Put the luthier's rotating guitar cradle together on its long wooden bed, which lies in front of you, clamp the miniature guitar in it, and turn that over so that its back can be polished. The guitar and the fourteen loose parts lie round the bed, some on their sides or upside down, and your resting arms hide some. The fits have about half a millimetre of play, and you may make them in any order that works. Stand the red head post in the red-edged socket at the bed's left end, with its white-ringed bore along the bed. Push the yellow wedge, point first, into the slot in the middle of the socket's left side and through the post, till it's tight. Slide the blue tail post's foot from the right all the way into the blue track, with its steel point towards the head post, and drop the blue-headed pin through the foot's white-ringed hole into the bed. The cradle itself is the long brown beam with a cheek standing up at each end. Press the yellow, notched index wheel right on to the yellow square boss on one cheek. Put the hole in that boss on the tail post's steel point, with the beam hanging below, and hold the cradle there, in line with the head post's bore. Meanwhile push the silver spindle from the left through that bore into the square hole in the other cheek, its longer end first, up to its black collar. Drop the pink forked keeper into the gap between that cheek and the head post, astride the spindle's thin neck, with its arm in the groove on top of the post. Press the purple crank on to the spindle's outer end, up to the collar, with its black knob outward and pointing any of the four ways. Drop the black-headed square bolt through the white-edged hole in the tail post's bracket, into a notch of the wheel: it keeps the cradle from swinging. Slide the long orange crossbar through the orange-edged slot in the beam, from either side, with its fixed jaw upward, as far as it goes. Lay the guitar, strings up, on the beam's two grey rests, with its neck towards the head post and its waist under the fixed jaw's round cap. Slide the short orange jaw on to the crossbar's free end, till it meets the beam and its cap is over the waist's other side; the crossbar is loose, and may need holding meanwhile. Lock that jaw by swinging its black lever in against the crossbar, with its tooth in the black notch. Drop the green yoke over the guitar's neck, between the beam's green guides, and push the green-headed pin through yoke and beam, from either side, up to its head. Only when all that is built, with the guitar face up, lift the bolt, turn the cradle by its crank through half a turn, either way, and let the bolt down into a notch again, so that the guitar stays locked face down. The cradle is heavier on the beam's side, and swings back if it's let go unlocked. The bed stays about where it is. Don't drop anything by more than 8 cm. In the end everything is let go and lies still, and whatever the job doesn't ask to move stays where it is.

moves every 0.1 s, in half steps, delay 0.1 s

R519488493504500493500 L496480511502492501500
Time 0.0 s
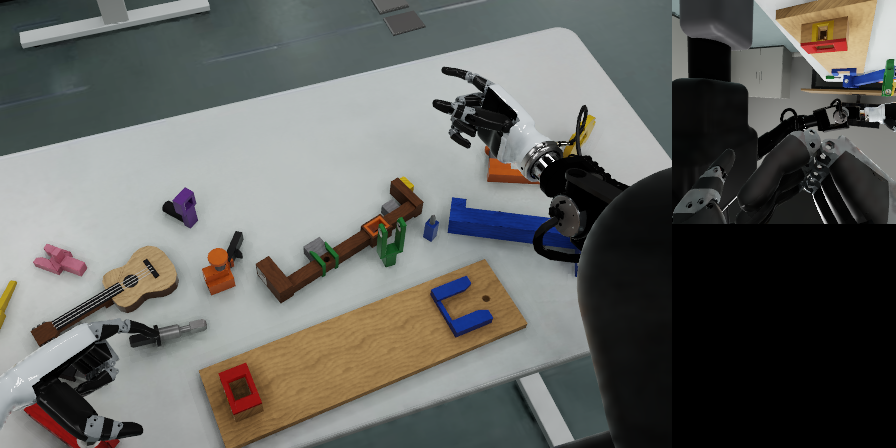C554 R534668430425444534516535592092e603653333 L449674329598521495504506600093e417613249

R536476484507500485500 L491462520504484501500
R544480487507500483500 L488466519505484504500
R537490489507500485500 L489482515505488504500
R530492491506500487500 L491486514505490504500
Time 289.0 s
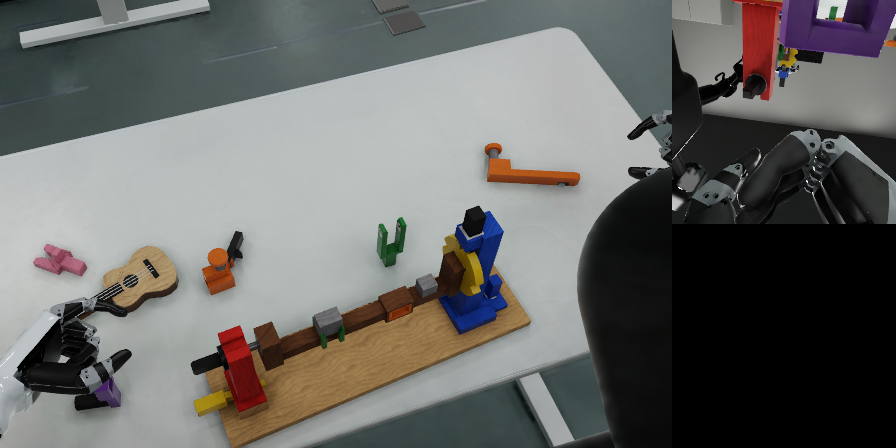C554 R588661396402505518517481597040e650609316 L441674343594483529473512596046e425643246

L485522495496506526500
L482518498498504525500
L482514496499504523500
L478518495497504524500
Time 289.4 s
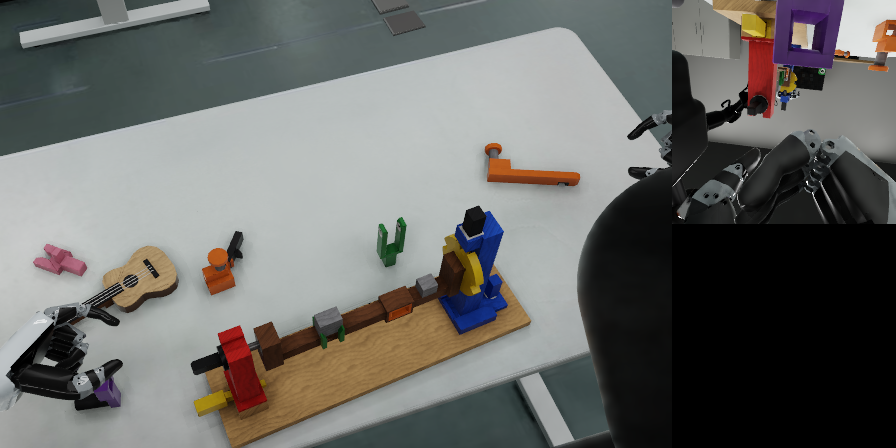C554 R588661396402505518517481597040e650609316 L437679342597500525475510596046e424641246

L478518495497504524500
L478514495499504523500
L478512495499504523500
L478512495498504520500
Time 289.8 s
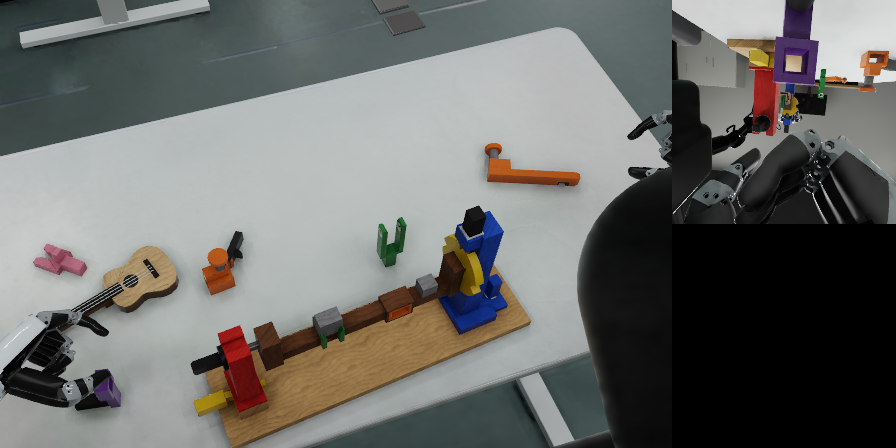C554 R588661396402505518517481597040e650609316 L433682341596517522477508597046e422638247

L484508497499504516500e499500504
L485508500500504515500
L490514497498504512500
L490512497498502512500
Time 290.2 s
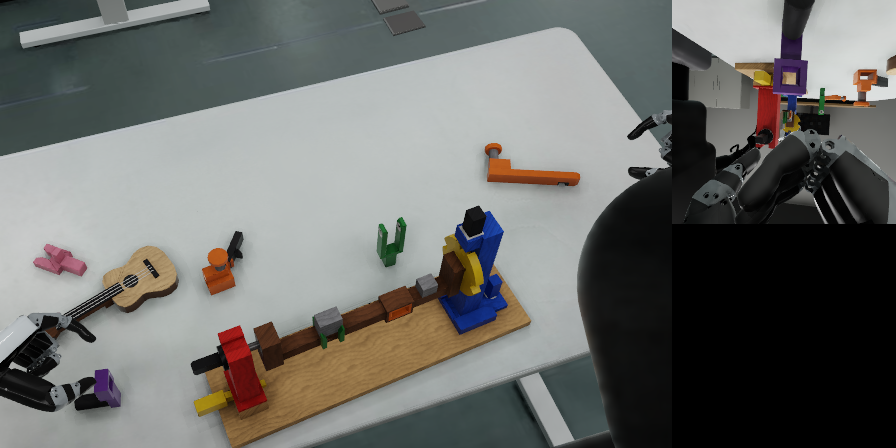C554 R588661396402505518517481597040e650609316 L430685340594529519479506598046e422637247

L490510499500502513500
L492510498498502512500
L494506498499502510500
L496504499500502506500
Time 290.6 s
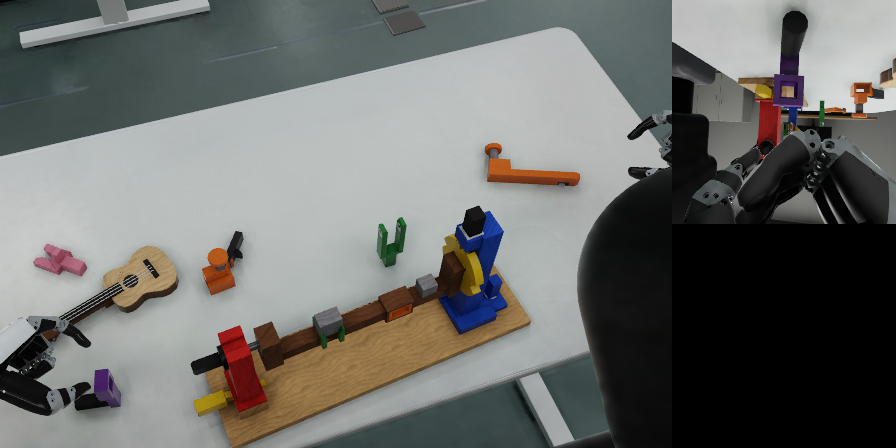C554 R588661396402505518517481597040e650609316 L427687339591538517480505598046e421636247

L498506499501502504500
L498510499500502506500
L500510500501502509500
L499510502501502509500
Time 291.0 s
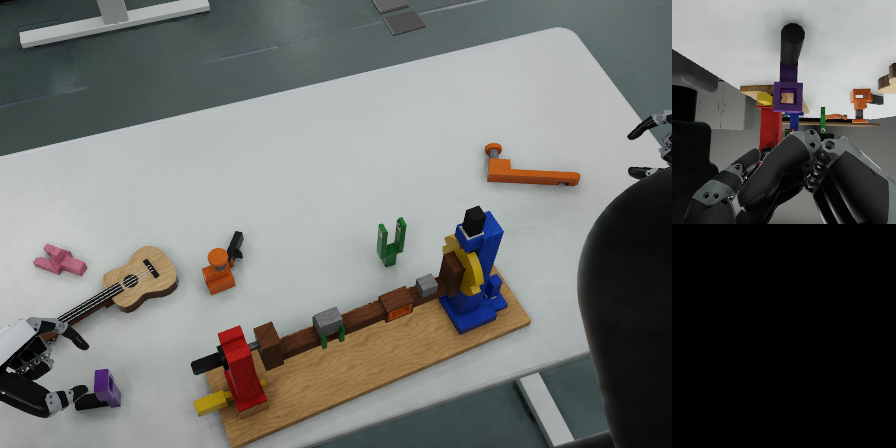C554 R588661396402505518517481597040e650609316 L427688339590541516481503598046e421636247

L500512500500502506500
L500512500500500506500
L500510500502500507500
L503512499502502507500
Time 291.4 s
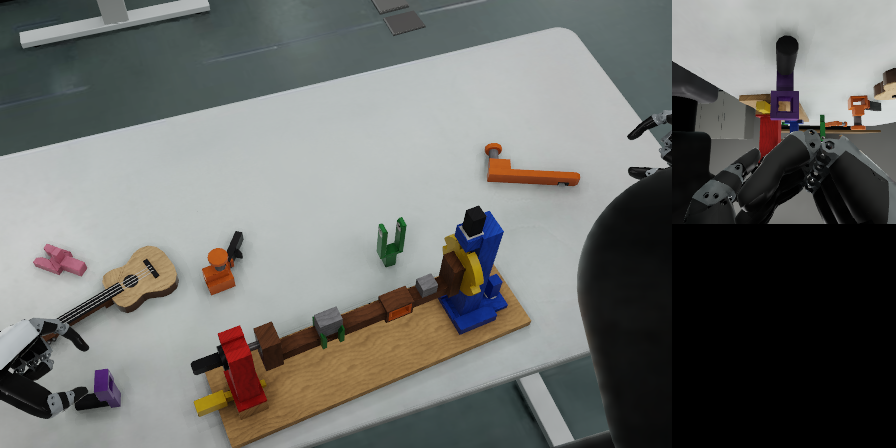C554 R588661396402505518517481597040e650609316 L426690340587546516481502598046e421636247

L503512499499502508500
L503512499500502506500
L503508499
L503504499
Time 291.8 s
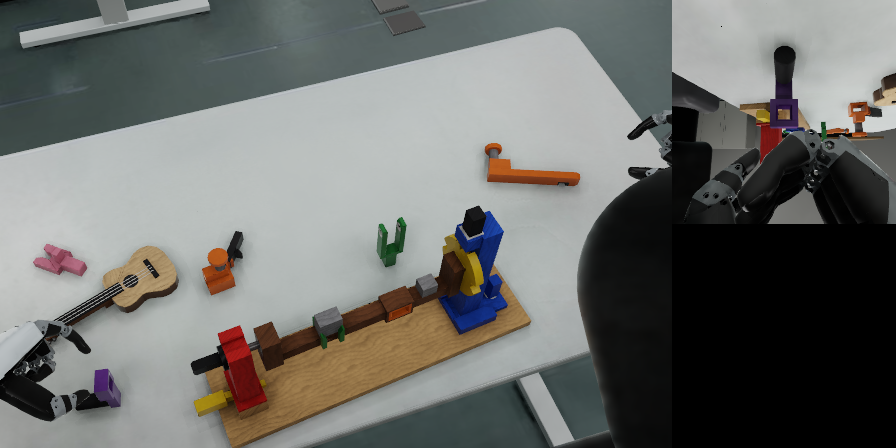C554 R588661396402505518517481597040e650609316 L426692340585550515482500598046e421636247

hold
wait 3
L504506501
L504508501
L502510501
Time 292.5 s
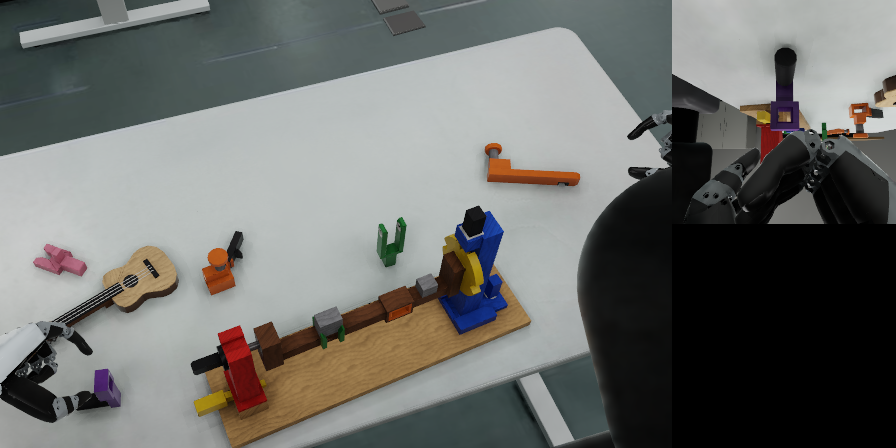C554 R588661396402505518517481597040e650609316 L427692339585550515483500598047e422636247

L502510501
L504510501
L504510501
L502506501
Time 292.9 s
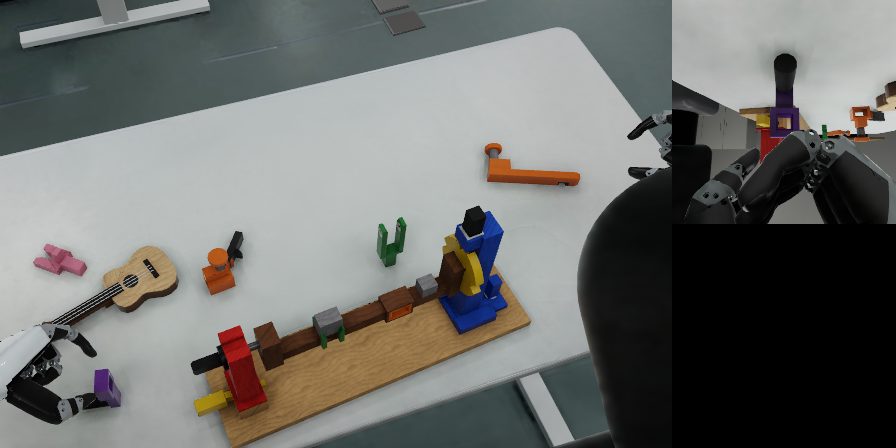C554 R588661396402505518517481597040e650609316 L427694340585550515483500598047e422637247

L500506500
L500510500
L502510501
L504508501
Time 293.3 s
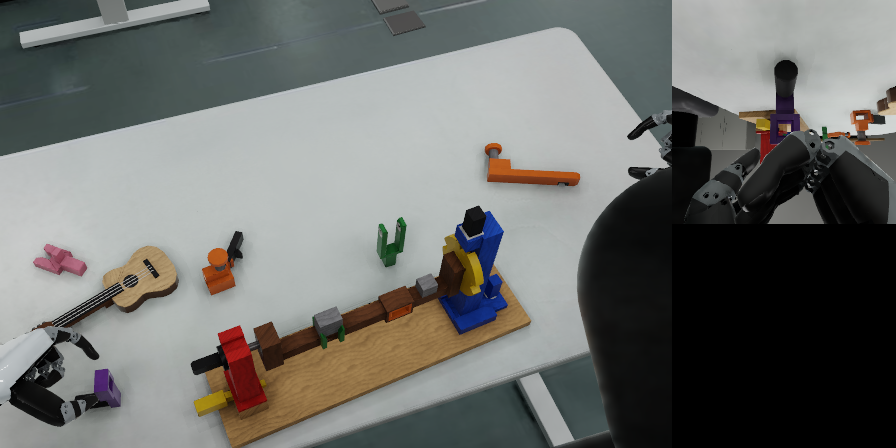C554 R588661396402505518517481597040e650609316 L428696340585550515483500598047e422638247

L504510501
L504510501
L504510501498502499500
L502510501
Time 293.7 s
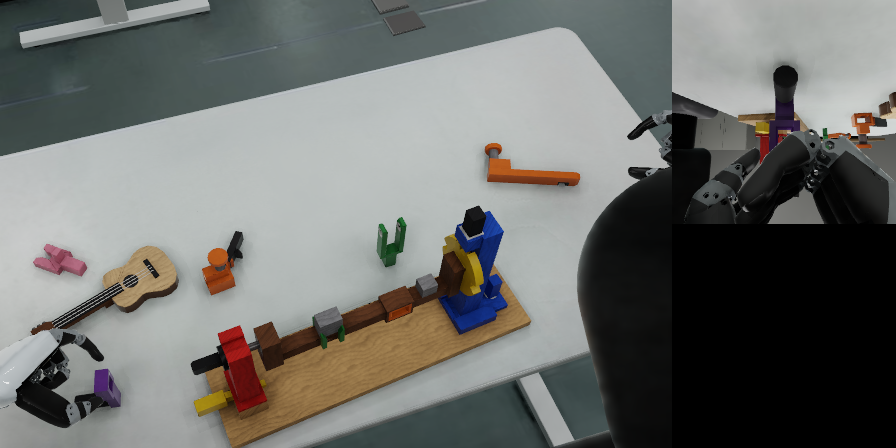C554 R588661396402505518517481597040e650609316 L429698340585550515483500599047e423639248

L501508503
L503508503
L503508503
L503508503
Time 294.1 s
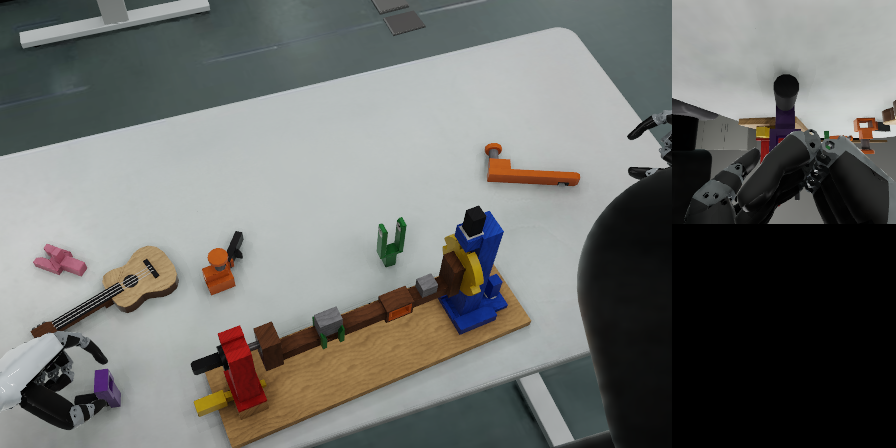C554 R588661396402505518517481597040e650609316 L429700340585550514484501599047e423640249

L502506501
hold
hold
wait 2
L498502499500500500460
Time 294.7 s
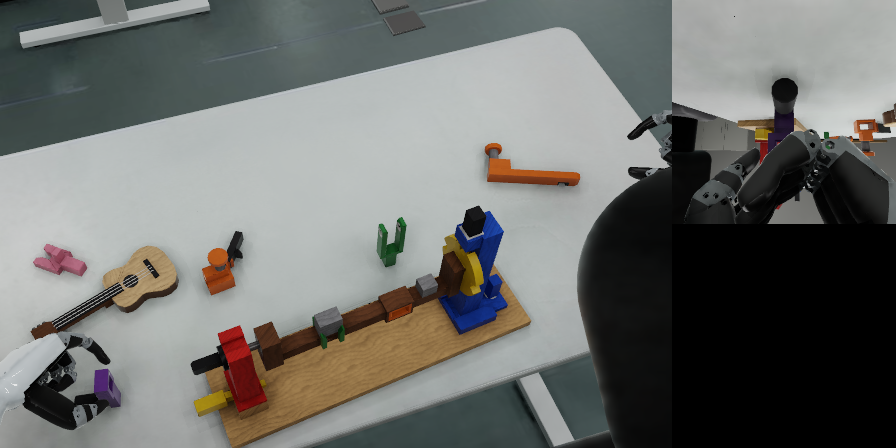C554 R588661396402505518517481597040e650609316 L430700340585550514483501599047e423640249

L500500500500500500460
L500500500500500500477
L500500500500500500478
L500498500500500500478
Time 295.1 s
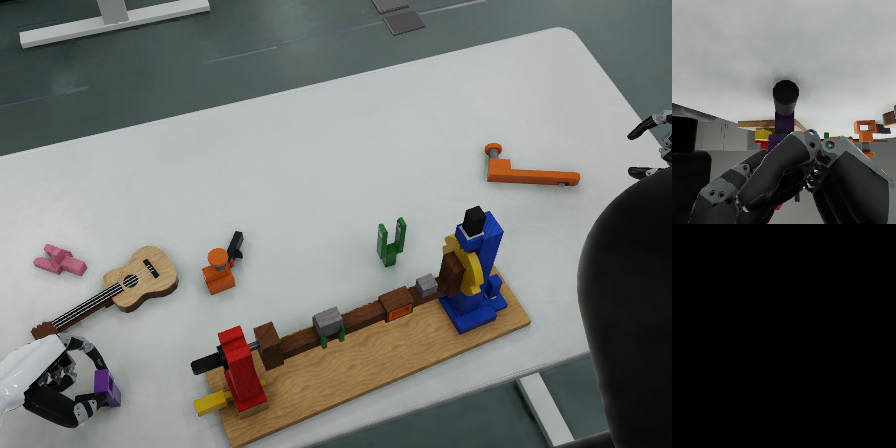C554 R588661396402505518517481597040e650609316 L429701340585550514483501599026e423640249

L500498500500500500478
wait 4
L509482497500498500490
L521466494499494502490
L525474489499494502490
L526488485497496501490
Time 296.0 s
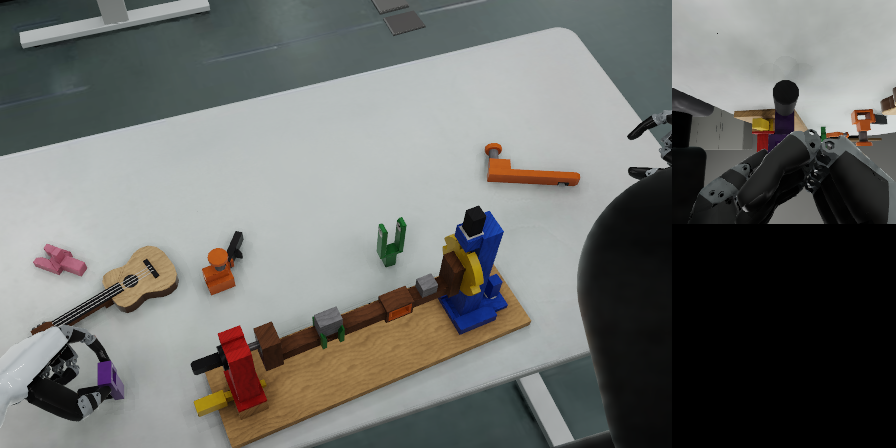C554 R588661396402505518517481597040e650609316 L433695340585551517480500598026e423638244

L525490489498494499490
L524488491500494500490
L524490491500494500490
L526490491500492500490
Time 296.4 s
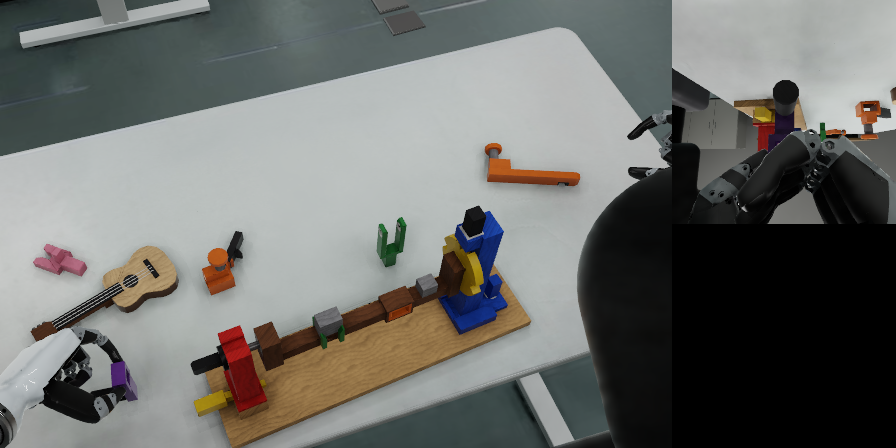C554 R588661396402505518517481597040e650609316 L438692339584550521475500597026e423636239

L519494493
L543476484498490499490
L567452479500482500490
L586452473498484499490
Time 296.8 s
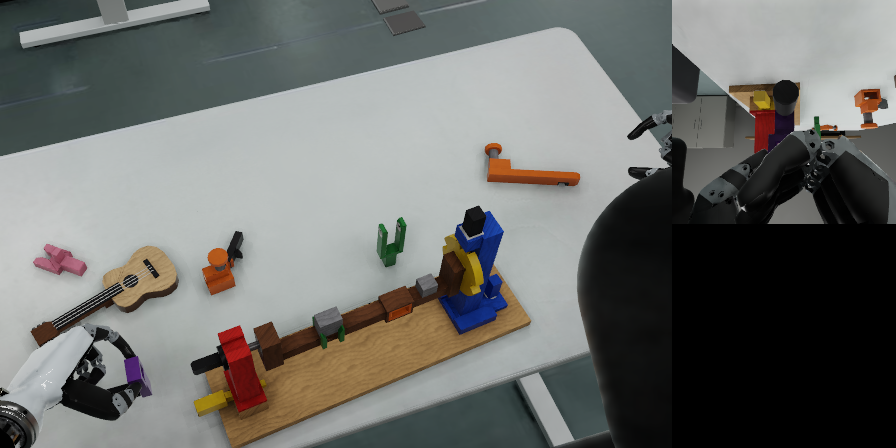C554 R588661396402505518517481597040e650609316 L444687338582550528467499595026e423634235

L583458476496484499490
L548476488498492499490e498486493
L516494495e496488501
hold
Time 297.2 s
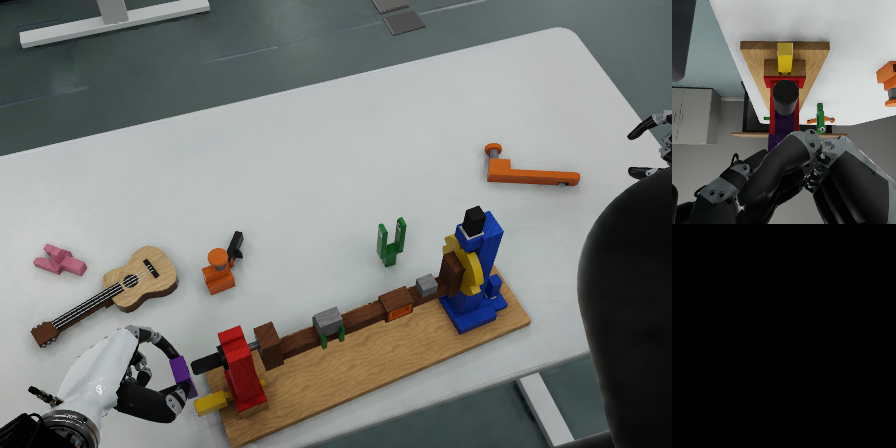C554 R588661396402505518517481597040e650609316 L456680334579550535459501591026e424631230

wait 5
L502500501
L503502499
L504500501
L508502502
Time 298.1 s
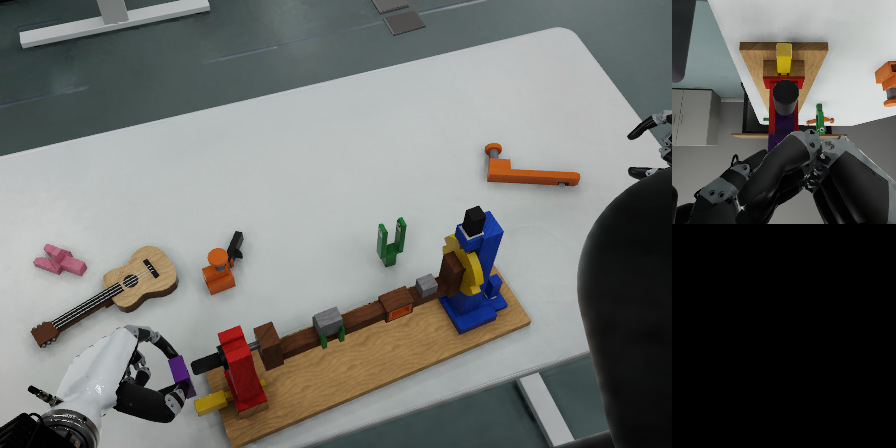C554 R588661396402505518517481597040e650609316 L456680335579551535459501591026e424630231

L511500504
L513498504
L511498504
L511498506
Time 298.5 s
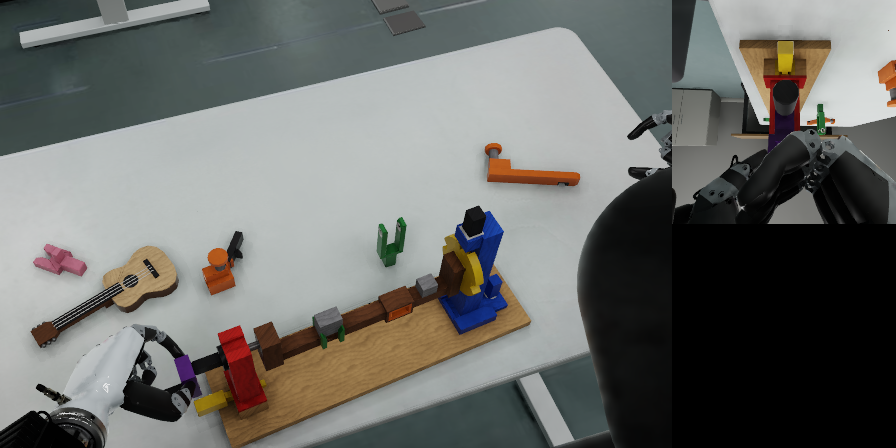C554 R588661396402505518517481597040e650609316 L458680335579551535459501591026e424632231

L511500506
L513498506
L511500504
L511500504
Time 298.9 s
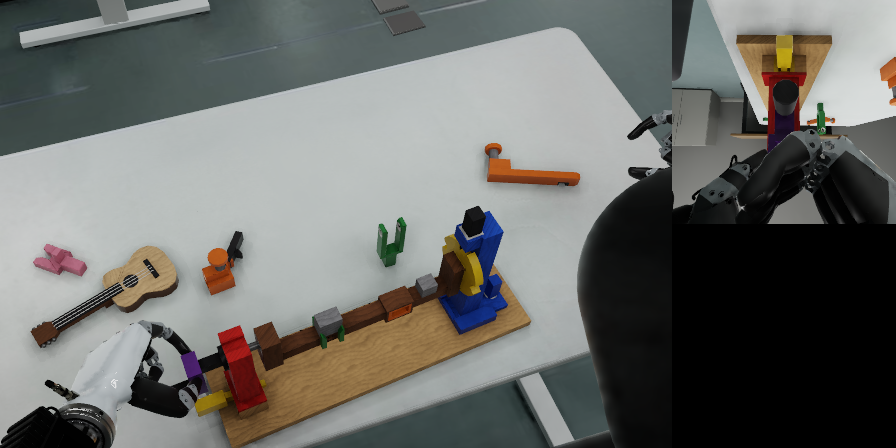C554 R588661396402505518517481597040e650609316 L459680336579551535459501591026e424633232

L513500504
L513498504
L510498503
L510500503
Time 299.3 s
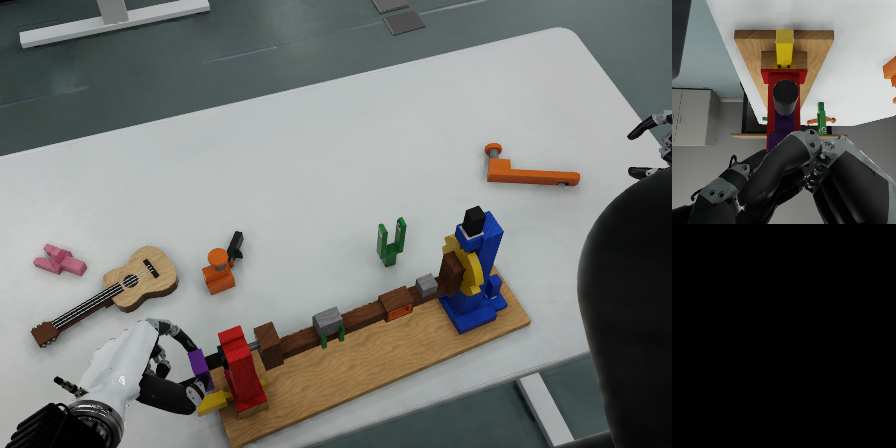C554 R588661396402505518517481597040e650609316 L461680337579551535459501591026e424635233

L511500504
L511500504e497498510
L511500504e495498509
L510498503
